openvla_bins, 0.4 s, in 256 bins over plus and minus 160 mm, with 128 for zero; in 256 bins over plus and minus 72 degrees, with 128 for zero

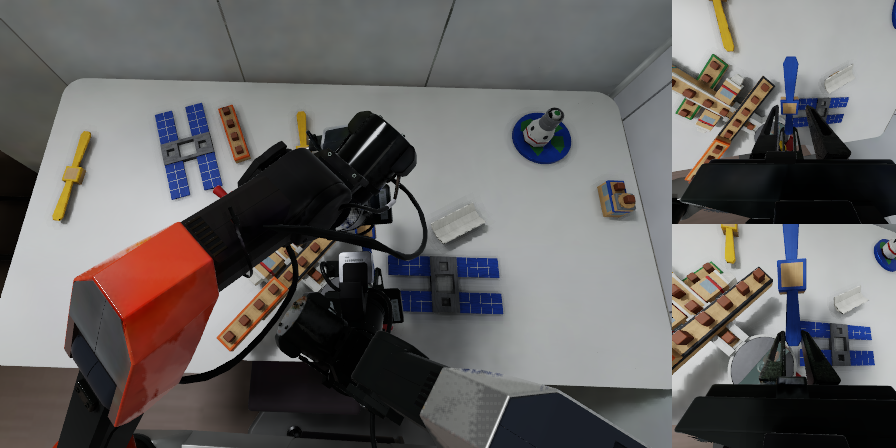R 52 80 605, 17 -49 85, 97 -8 -23, 19. L 35 -18 564, 23 1 97, 97 -9 -23, 35. Camera 690, 0 -32 -95

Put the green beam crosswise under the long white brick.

128 128 128 128 128 128 0 129 128 140 128 128 128 92
